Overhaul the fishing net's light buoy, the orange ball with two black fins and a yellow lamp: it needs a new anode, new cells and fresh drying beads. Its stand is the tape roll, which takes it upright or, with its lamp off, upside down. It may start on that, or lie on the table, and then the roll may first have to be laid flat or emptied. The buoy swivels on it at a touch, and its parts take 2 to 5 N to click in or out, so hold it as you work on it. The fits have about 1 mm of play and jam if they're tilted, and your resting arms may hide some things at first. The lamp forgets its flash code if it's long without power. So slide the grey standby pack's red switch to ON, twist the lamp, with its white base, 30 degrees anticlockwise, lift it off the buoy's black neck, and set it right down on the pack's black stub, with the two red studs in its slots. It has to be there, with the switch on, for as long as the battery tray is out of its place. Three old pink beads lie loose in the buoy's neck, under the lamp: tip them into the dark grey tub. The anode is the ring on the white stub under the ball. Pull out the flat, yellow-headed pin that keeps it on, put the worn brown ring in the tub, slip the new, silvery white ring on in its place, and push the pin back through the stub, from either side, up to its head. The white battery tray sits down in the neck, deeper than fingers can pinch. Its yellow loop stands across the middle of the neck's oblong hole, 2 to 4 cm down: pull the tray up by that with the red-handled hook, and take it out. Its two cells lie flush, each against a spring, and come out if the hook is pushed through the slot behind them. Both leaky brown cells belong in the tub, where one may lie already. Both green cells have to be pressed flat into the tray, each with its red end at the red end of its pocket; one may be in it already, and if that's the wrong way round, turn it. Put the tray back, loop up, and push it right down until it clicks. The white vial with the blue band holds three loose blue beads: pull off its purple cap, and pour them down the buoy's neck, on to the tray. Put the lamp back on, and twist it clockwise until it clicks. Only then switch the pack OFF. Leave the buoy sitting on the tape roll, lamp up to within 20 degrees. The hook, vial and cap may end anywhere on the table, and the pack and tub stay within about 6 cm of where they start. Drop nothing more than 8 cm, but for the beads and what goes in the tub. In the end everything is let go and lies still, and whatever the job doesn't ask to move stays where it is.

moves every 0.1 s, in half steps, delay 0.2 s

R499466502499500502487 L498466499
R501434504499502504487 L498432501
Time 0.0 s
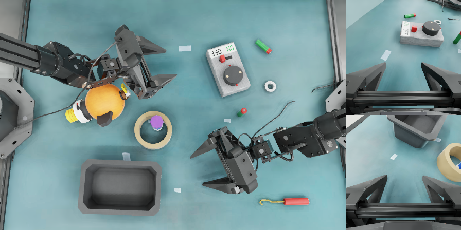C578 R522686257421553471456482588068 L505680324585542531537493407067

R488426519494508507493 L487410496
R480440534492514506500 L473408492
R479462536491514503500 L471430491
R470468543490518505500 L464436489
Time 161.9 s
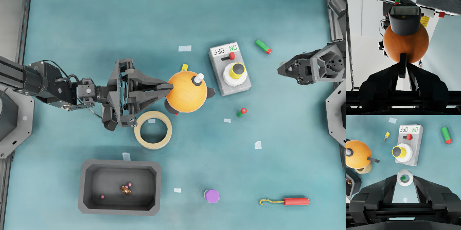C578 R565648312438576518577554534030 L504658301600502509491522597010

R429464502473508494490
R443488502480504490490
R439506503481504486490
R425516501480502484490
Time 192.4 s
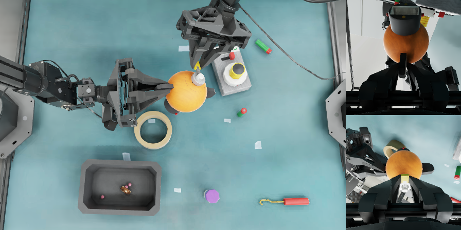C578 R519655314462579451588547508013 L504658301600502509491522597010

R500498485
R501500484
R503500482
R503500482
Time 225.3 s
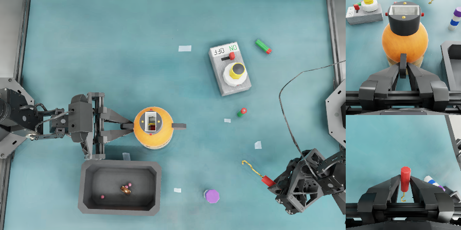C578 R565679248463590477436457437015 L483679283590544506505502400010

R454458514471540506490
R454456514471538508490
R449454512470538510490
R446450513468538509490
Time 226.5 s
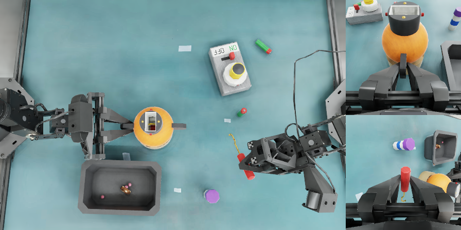C578 R545665258440575472421439507015 L483679283590544506505503400010

R485476494496502507490
R486478492496502507490
R486476492496502507490
R488476492496502507490
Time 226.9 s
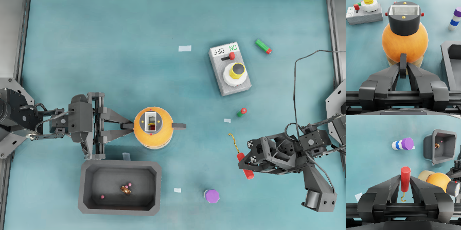C578 R545664258439574472421439508015 L483679283590544506505503400010

R488476492496500507490
R488478492496500507490
R488478492496500507490
R488478490496500507490
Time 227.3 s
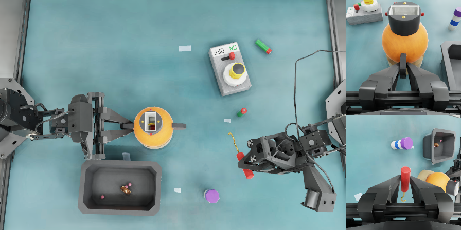C578 R545664258439574472422438508015 L483679283590544506505503400010

R490480491496500505490
R490480491496500505490
R490480493496500505490
R490480493496500505490
R490480493496500505490
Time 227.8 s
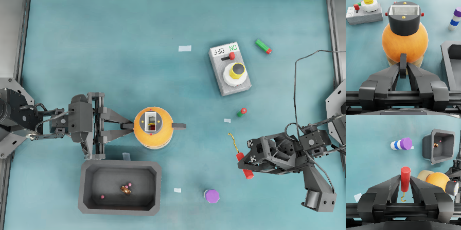C578 R545664258439574472422438508015 L483679283590544506505503400010

R488478492496500505490
R488478492496500505490
R490480493496500505490
R488478492496502507490
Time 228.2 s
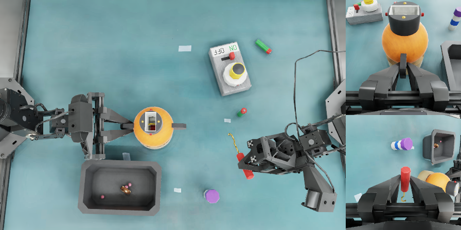C578 R545664258439574472421439508015 L483679283590544506505503400010

R488478492496502507490
R488480492496500505490
R488478492496500505490
R490480493496500505490
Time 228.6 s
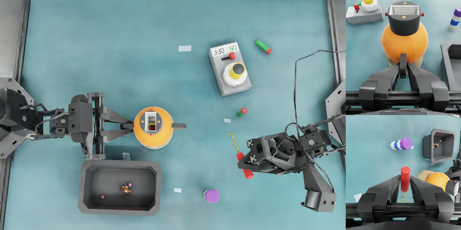C578 R545664258439574472422438508015 L483679283590544506505503400010

R488480492496500505490
R471464500485514508490
R453450509476526512490
R440442518469534514490
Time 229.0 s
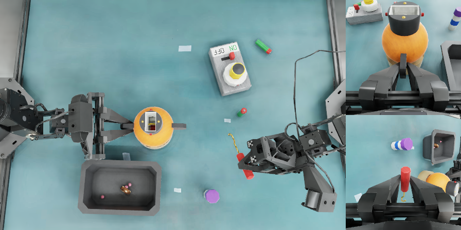C578 R544664258439574472422439510015 L483679283590544506505503400010

R436438521466536515490
R436440519467536511490
R439444515466532509490
R442448514466532509490
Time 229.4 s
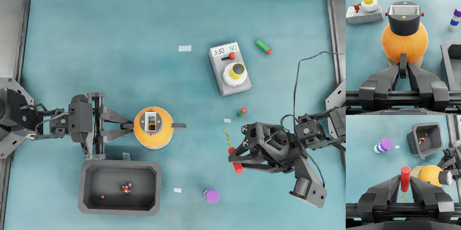C578 R535656262429565473430440539015 L483679283590544506505503400010

R440446513464532508490
R442448514464532508490
R441446516466532509490
R441438529479530521490
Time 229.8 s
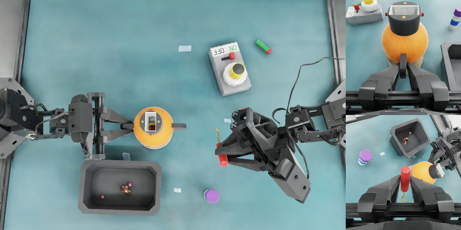C578 R528651264424560475439447559015 L483679283590544506505503400010

R444430540493528531490
R444432535488528528490
R442438527475528520490
R442442520467528513490
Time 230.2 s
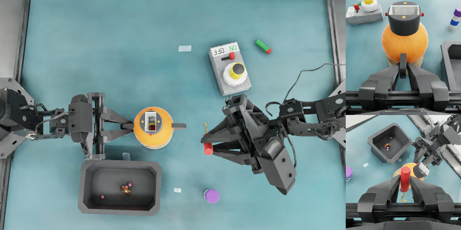C578 R520644270414549484456447573015 L483679283590544506505503400010

R442442518465526513490
R442440518463526512490
R442440518465526513490
R439436522464528515490
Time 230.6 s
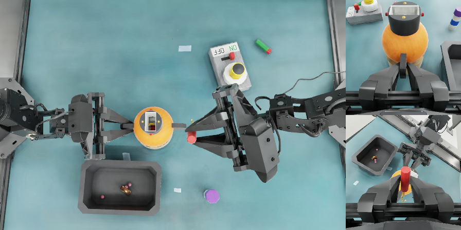C578 R510637274410542490473464589015 L483679283590544506505503400010

R438434526464530516490
R440432528463530518490
R440432528465528519490
R450442523472524517490
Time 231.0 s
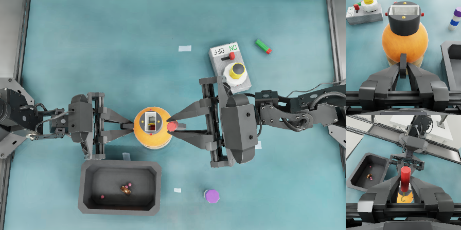C578 R502631277407536497489480597015 L483679283590544506505503400010

R459454517479518515490
R469460512481514513490
R479470508490508512490
R486478504495504509490
